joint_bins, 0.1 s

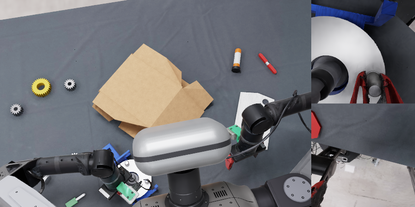R joints 25 119 -24 -2 -88 83, 154 -245 155, -29 5 -96, 21 -97 -11, 98. L joints -4 138 -37 27 88 43, 169 158 46, -23 -13 -97, -59 81 4, 14. Camera -26 80 1287, 36 -8 -93, -22 -98 0

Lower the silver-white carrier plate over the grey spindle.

128 128 128 128 128 128 255 130 128 127 130 128 129 0
